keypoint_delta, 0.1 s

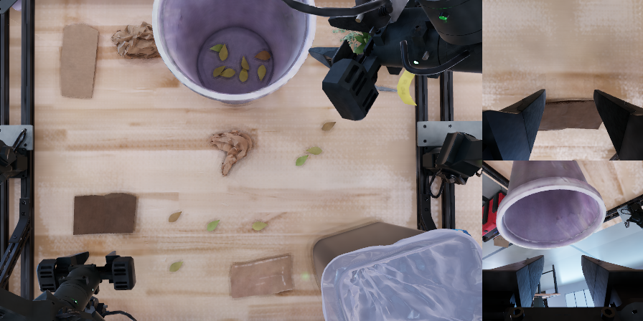R 108 457 154, -62 74 26, -54 -16 -83, 44. L -290 819 -186, -1 96 27, -100 0 -3, 53. Camera 856, 1 100 2, 100 -1 0

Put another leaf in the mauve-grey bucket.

R500500500502500503497499496 L501496492504499501495499501
